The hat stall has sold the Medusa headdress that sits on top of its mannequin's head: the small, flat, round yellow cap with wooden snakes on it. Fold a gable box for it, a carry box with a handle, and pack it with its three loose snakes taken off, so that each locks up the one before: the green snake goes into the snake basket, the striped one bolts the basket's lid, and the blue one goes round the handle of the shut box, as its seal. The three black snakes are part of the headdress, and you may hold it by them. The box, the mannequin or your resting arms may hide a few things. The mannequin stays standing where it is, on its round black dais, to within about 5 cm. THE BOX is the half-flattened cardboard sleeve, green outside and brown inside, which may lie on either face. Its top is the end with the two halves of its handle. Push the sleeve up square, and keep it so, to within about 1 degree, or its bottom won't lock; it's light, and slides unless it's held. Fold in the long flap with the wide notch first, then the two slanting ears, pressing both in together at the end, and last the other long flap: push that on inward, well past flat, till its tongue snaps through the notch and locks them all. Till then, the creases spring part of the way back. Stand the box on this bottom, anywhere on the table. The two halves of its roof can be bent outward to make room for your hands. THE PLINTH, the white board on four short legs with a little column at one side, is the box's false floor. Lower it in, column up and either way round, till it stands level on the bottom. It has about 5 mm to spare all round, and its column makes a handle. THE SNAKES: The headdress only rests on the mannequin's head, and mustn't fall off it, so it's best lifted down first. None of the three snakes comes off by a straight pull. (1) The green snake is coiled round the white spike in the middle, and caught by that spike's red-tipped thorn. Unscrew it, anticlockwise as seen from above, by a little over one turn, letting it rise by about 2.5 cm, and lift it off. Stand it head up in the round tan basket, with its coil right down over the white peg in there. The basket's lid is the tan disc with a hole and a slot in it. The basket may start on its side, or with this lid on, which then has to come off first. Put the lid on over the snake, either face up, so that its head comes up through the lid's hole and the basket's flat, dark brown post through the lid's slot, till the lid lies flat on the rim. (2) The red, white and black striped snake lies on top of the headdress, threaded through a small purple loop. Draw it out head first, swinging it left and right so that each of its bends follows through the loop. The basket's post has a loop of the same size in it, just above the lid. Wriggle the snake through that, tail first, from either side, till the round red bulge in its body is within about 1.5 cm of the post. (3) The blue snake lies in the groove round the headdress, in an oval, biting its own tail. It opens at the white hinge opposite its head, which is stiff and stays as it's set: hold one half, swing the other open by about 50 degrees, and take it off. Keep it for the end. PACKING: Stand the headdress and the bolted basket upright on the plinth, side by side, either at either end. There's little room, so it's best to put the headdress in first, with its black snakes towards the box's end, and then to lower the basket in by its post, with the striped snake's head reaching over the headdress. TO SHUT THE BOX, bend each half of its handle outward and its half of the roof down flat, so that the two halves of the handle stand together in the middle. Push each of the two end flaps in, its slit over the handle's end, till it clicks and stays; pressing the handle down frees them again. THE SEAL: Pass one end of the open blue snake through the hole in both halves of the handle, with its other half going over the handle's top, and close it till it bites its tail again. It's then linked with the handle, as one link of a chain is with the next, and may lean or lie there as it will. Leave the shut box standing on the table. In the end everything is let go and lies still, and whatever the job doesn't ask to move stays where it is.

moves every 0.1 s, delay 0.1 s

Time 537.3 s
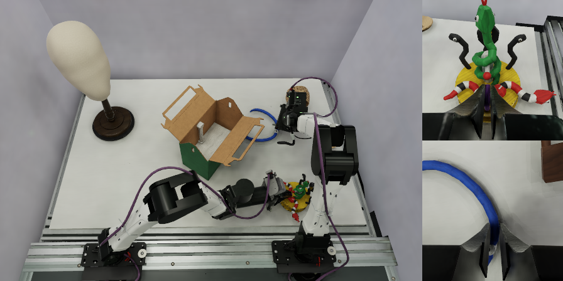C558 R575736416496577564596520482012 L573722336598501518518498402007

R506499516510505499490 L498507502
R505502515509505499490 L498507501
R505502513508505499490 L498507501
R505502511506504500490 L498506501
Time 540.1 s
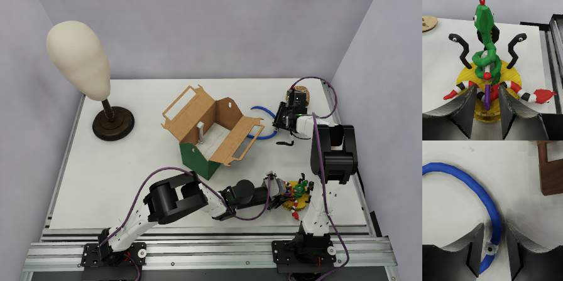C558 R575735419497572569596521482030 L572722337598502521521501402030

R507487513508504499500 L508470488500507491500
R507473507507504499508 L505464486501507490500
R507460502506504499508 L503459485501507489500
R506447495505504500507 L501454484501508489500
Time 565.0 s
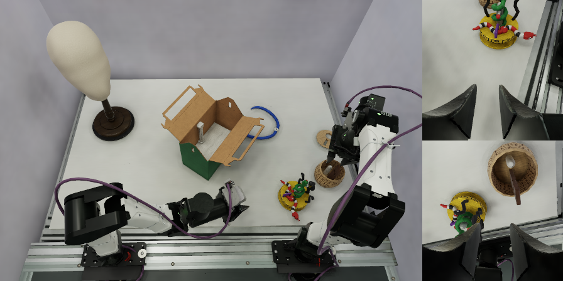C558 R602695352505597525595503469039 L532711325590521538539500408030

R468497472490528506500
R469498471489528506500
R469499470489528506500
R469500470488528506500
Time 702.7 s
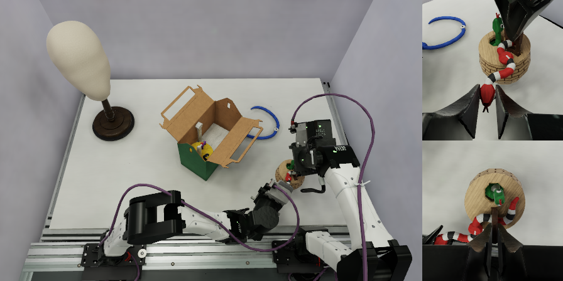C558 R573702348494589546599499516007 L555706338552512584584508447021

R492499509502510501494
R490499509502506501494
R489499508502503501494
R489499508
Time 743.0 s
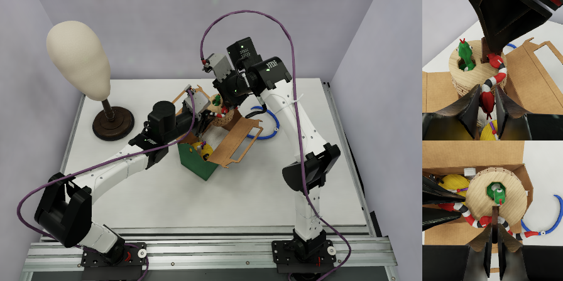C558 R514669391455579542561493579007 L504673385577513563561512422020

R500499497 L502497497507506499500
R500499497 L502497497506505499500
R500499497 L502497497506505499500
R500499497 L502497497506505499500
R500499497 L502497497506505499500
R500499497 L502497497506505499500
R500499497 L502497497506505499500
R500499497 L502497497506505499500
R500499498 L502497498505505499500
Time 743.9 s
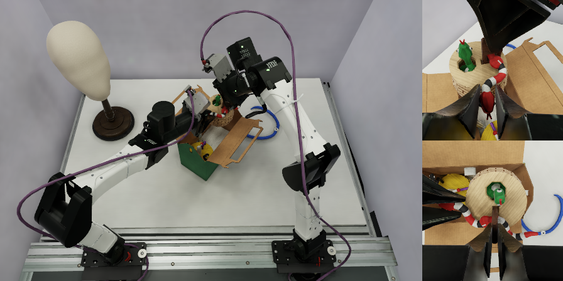C558 R514669391455579541561493579007 L504673385578512562560513421020

R499498499 L501496499504504499500
R499498499 L501496500503502499500
R499498499 L501497500
R499498500 L501497500
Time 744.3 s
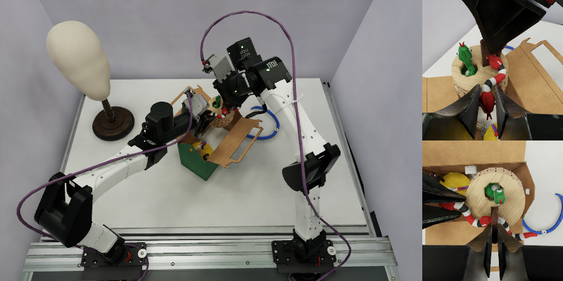C558 R514669391455580541561493579007 L504673385580510560558515420020

R499498500 L501497500
R499498500 L501497500
R499498500 L501497500
R499498499 L501497500
R499498500 L501498500
R499498499 L501498500
R499498499
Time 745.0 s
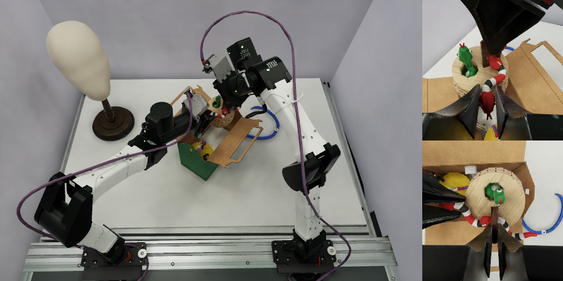C558 R514669391456580541560493579007 L504672385580509559558516420020

R499498499
R499498499
R498498499
R498498499
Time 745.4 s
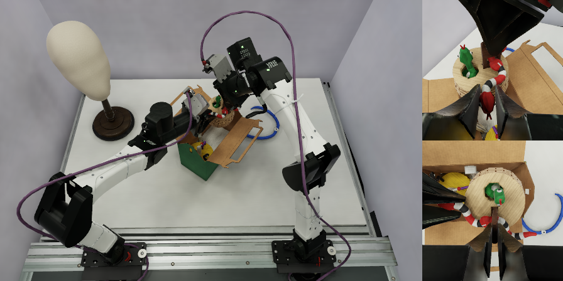C558 R514669391456580541560493579007 L505672385580508559558516420020

R498498499
R498498499
R499498499 L496500496500500500530
R498498499 L491499492500500500530
L485496489499500501523
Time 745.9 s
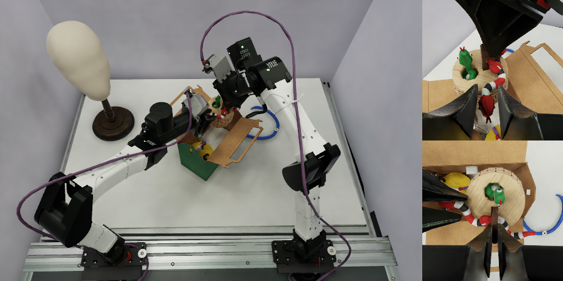C558 R514669390454580540560495580007 L505672384580508559557516420037

R502498502 L479491486
R504498503502502499494 L475483485
R504498504502502498494 L473485484
R504499504502503498494 L468491479496498502500
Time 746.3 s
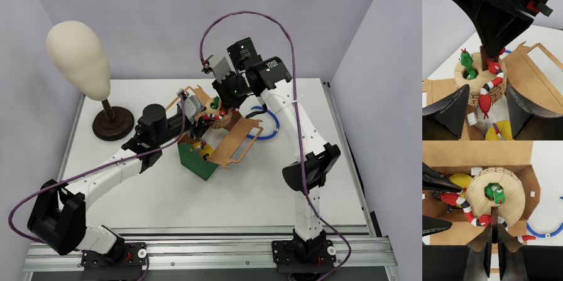C558 R513669390452579538558496581007 L501668381581505558556517419049

R505499504502503498494 L462497476494498503500
R505499504502503498494 L457500472493497504500
R505498504502503498494 L455502471490495505500
R505499504502503498494 L456506470486494507500
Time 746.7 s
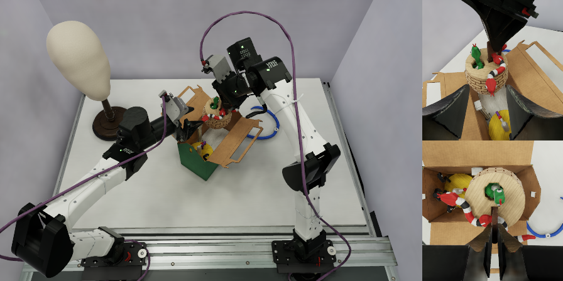C558 R513669390452579538558497581007 L491661375581503559558518420049

R505498504502503498494 L459514473482493508500
R505498504502503498494 L460523476478491509500
R505498504502503498494 L464525479476491509500
R505498504502503498494 L467521481478491508500
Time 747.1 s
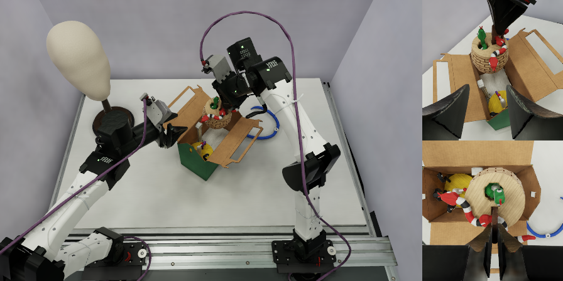C558 R513669390452579538558497581007 L480661368577512563561514422049

R505499504502503498494 L475513485483492506500
R505499504502503498494 L478510486485493505500
R505499504502503498494 L480508487486493505500
R505498504502503498494 L479506489487492505500
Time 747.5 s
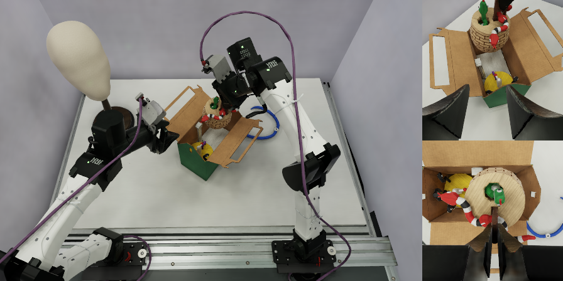C558 R513669390452579538558497581007 L475665365573524564564507424049

R505499504502503498494 L480504489489492504500
R504498503502502498494 L480504490490492504500
R503498503502502499494 L480503491491492504500
R503498503 L480502492491492503500
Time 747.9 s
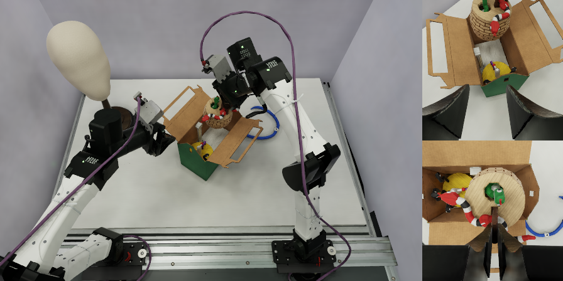C558 R513669390453579539559496581007 L472666363571531563566503425049

R503498503 L481501492492492503500
R503498503 L484500493494493503500
R503498503 L487499493495494502500
R503498502 L488498495496494502500
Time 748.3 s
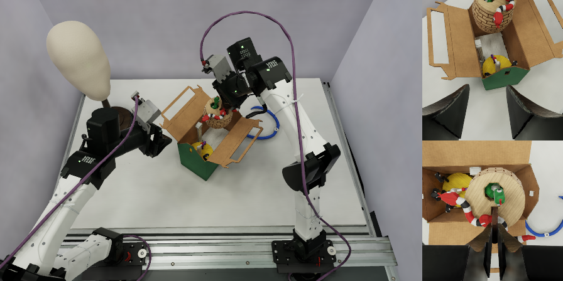C558 R513669390453579539559496581007 L469667362569535563567501426049

R503498503 L489497496497494502500
R503498502 L489497496497494502500
R502498502 L489496497498494501500
R502498502 L490496496498495501500
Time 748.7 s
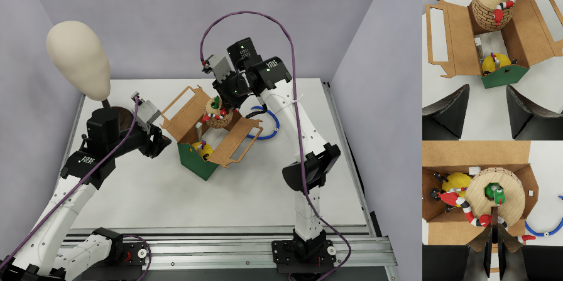C558 R513669390453579539559495580007 L469668361569536563568500427049

R502498502 L490495497498495501500
R502498502 L490496497497495501500
R502498502 L490496497497495501500
R502498502 L490496497497495501500
R502498502 L491497497497495501500
R502498502 L491497496497495501500
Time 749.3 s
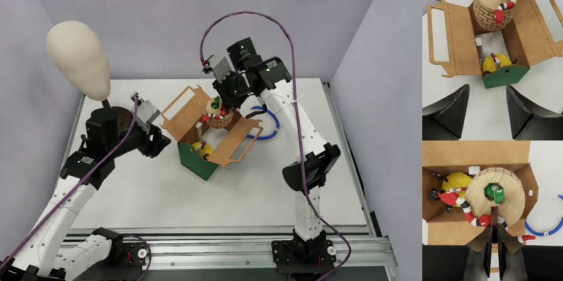C558 R514669390454580539559495580007 L469668361568536564568500427049

R501497502 L491497496497495501500
R500496501 L491497496497495501500
R500497501 L491497497497495501500
R500498501 L491497497497495501500
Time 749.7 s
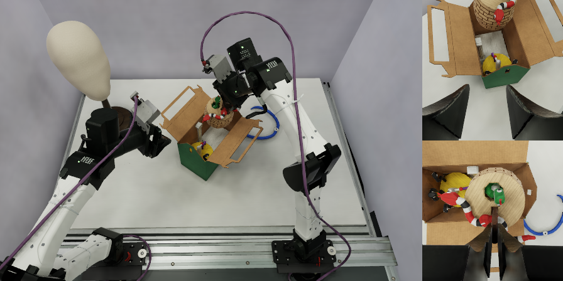C558 R514669390454580540560494580007 L469668361568536564568500427049

R500498501 L492497497498496501500
R500498501 L492499497498496501500
R500498501 L492499497498496501500
R500498501 L492499497498496501500
R500498501 L492500497497496501500
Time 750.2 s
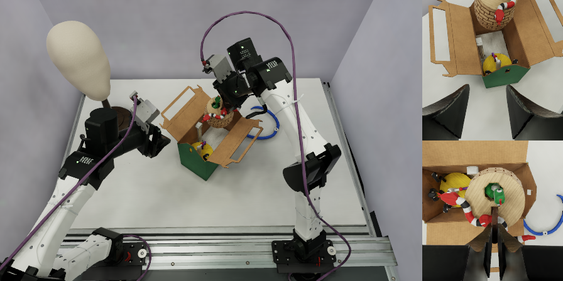C558 R514669390454579540560494580007 L468667361568536564568501427049

R500498501 L492500498497496501500
R500498501 L492500498497496501500
R500498501 L493500498497496501500
R500498501 L493499498498496501500
R500498501 L494499498498496501500
R500501502501497499494 L494499498498496501500
R500504503501494498494 L494499497498496501500
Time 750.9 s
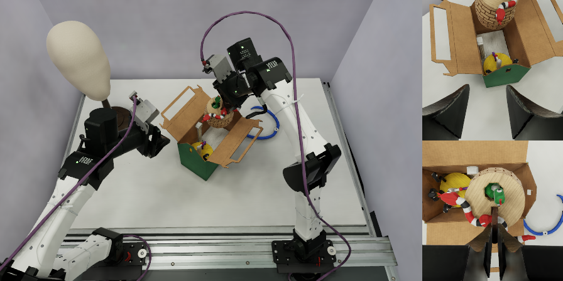C558 R514669390454579540560494580007 L468667361567536564569501428049

R500506504501492497494 L494499497498497501500
R499508504500490497494 L494499497498497501500
R498511504500490497494 L495499497497497501500
R498514504499490498494 L495499497497497501500
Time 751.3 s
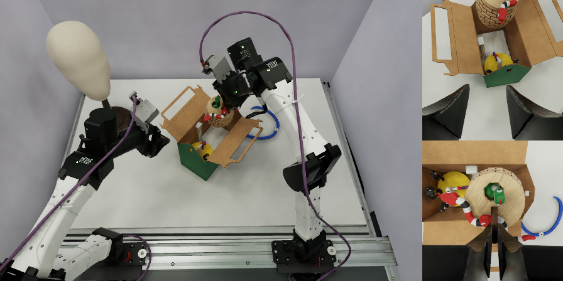C558 R514668391454579540557491582007 L468667361567536565569501428049

R499520504497490497494 L495499497497497501500
R499523505497491497494 L495500497498497501500
R499524506496492497494 L495501497497497501500
R499526506495493497494 L495501497497497501500
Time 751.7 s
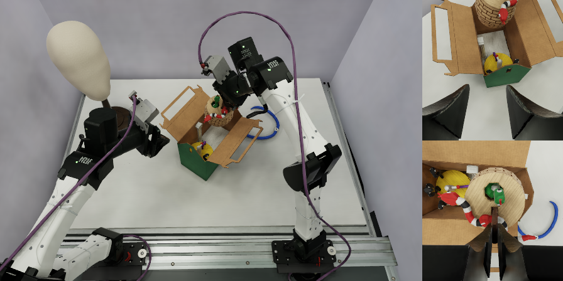C558 R514669391452579539551489585007 L468667361567536565569501428049

R498525507495493498494 L495501497497497501500
R498526507494494498494 L495501497497497501500
R498529507494495497494 L495501497497497501500
R497530507493495497494 L495500497498497501500
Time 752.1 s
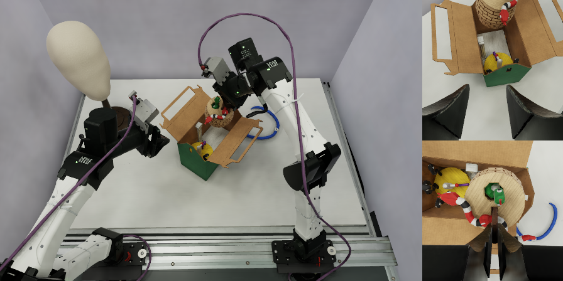C558 R514670392452580537549489587007 L467667361567537565570501428049

R497529506493496497494 L496499498
R497529506493496498494 L498499499
R498528505493497498494
R498526505493497498494
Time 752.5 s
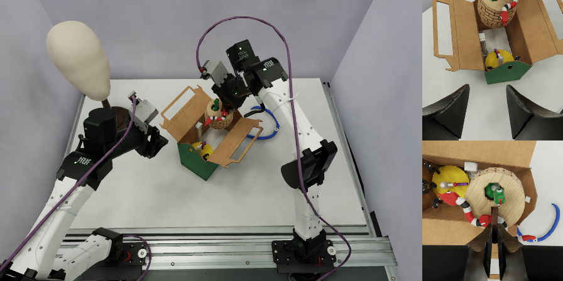C558 R514674393453581535547490587007 L466667361565538566571501429049

R498527505493497497494
R498529506492497497494
R498529506492497497494
R498525504493497497494
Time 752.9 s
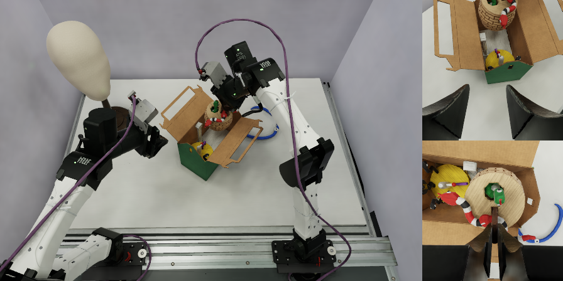C558 R513677394454583532547492588007 L466667361565538566571500430049

R499522502494497498494
R500520501494497498494
R500521501494497498494
R499524501493497497494
